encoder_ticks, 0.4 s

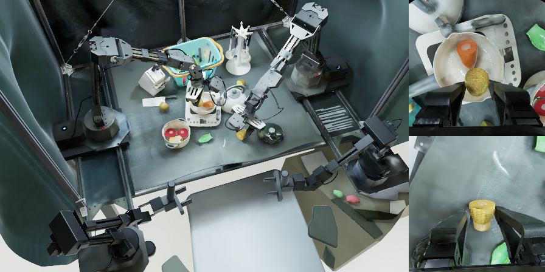R joints 26 17 24 -3 30 2, -195 -78 27, -14 29 -95, 89 45 1, 33. L joints 0 13 14 -4 56 34, -9 59 80, -6 -11 -99, -84 54 -1, 34. Camera -905 315 1212, 53 -17 -83, -30 -95 0
2348,2237,2320,2017,2390,2073,33,2047,2200,2213,2002,2680,2436,34

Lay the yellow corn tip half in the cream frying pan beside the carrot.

2346,2243,2316,2016,2391,2076,0,2058,2237,2182,2008,2699,2442,0
